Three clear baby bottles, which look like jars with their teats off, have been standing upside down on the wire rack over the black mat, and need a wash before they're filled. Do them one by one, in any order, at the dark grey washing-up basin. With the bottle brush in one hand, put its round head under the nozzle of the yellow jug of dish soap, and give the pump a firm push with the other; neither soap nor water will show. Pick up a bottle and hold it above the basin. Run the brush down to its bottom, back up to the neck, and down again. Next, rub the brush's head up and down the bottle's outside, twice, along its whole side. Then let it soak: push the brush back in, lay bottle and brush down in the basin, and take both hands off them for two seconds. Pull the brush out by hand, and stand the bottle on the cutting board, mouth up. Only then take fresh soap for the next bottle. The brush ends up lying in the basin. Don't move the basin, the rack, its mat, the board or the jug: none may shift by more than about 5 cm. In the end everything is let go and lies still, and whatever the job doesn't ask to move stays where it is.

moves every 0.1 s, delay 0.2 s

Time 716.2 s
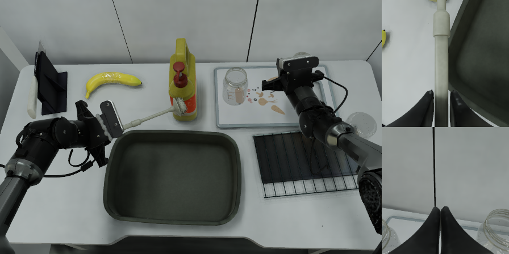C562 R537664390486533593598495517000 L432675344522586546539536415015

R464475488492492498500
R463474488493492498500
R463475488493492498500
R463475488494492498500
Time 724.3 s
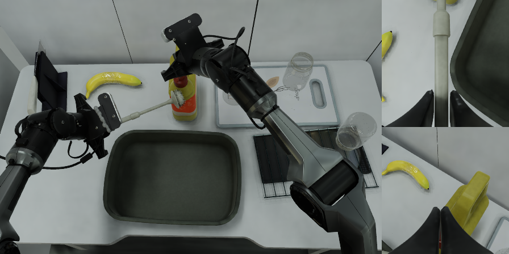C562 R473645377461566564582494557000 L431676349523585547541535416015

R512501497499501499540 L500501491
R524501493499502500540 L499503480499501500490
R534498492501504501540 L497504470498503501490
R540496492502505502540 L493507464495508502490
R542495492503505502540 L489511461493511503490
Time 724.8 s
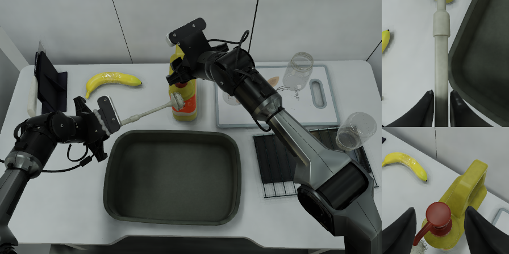C562 R479647374463569562583494556057 L430676345523585547541535416015

R542495491504506503525 L488514459491514502490
R542496490505506503511 L488515458490514501490
R542496490505506504500 L488515458490514499490
R542496491505506504500 L489515458490513497490
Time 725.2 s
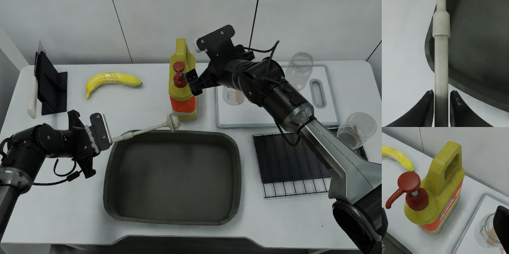C562 R493647370466567566586494550098 L426679335525589538529531409015

R542496491506507504500 L490514458491512495490
R542497491507507504500 L491514459492511494490
R542497491507507504500 L495511466493509494490
R542497491508508504500 L498508473494506494490
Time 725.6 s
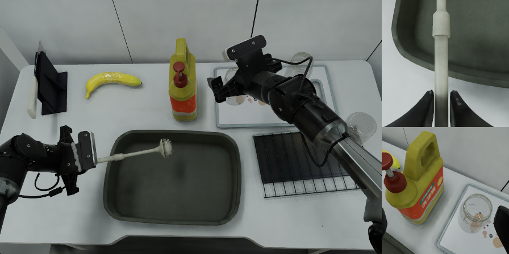C562 R507647366469563571590495544098 L420684325532591528520523405015

R542497491508508504500 L502505481496504496490
R542497490508509505500 L504503487497503497490
R543497491509509504500 L506502490497502498490
R543497491509509504500 L506502491497502498490
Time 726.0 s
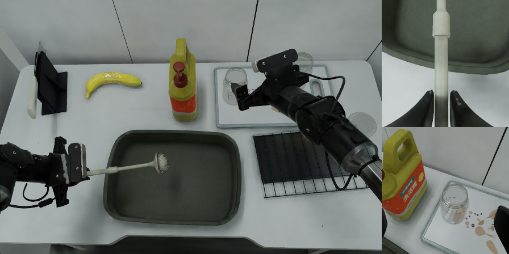C562 R521647362473557578593495536098 L418685321535590524517519403015

R543497491509510504500 L506502491497502498490
R543497490509510503500 L506502491497502498490
R542497490510510503500 L505501492498501498490
R543497490510511503500 L503501495
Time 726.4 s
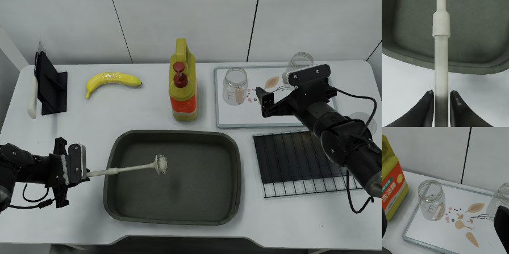C562 R536647358480550584597496525098 L419686320536590523516518403015

R543497490510511502500 L502500497
R543497489510511502500
R543497489510512502500
R543498489510512502500
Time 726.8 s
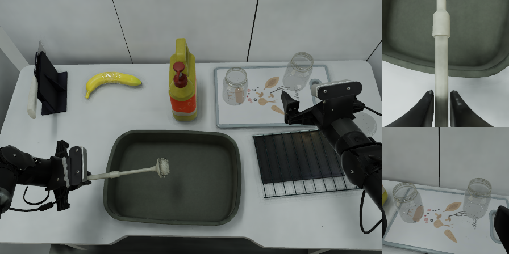C562 R550647354490541590599496512098 L420686319537590522516517403015

R543498489510513501500
R543499489510513501500
R543502489509513500500
R543505489508513500500
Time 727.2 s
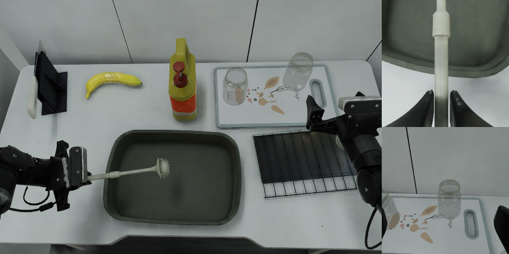C562 R564647350503533594600497498098 L420686319537590522516517403015

R540512489506512500500
R537517490505511499500
R530524492502510499500
R526532494500508500500
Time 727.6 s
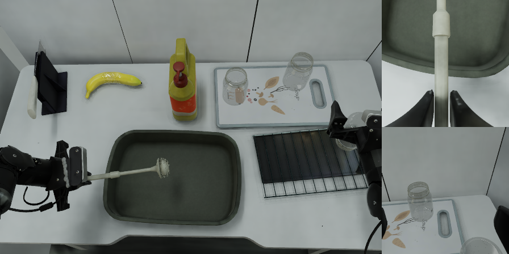C562 R578651346517527595598497483098 L420686319537590522516517403015

R520539496497507500500
R517542497495506501500
R512542498494504501500
R510540498494503501500
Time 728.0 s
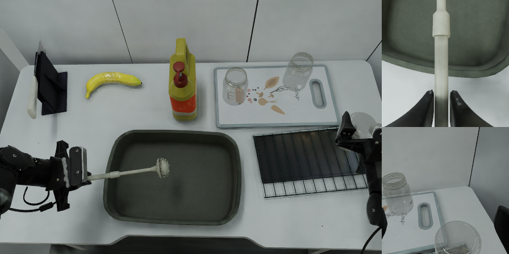C562 R585662344525529592597497475098 L420686319537590522516517403015

R507530499496502501500
R505525499496502501500
R504522499497501501500
R504521499497501501500
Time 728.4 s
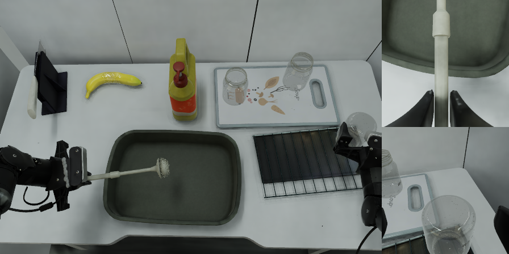C562 R588673344527535590596496473098 L420686319537590522516517403015

R504519499497501501500
R502515499
R501512499
R500511499498500500500
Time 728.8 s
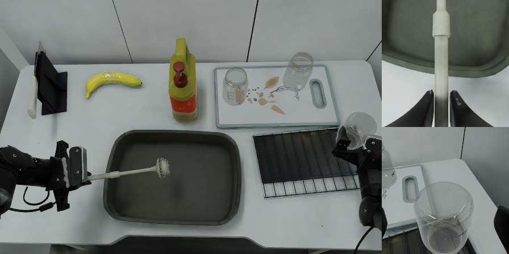C562 R590679344528538588596496471098 L420686319537590522516517403015

R500511500
R501512499498500500500
R501512499498501501500
R501509499
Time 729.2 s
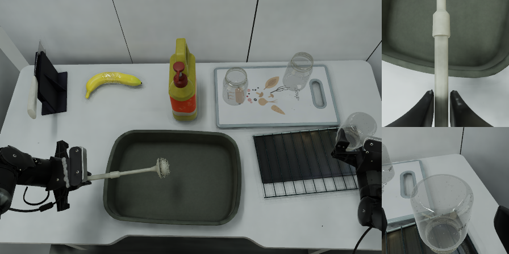C562 R590681344528539587596496471098 L420686319537590522516517403015

R501506499
R500504499
R500503499
R500503499
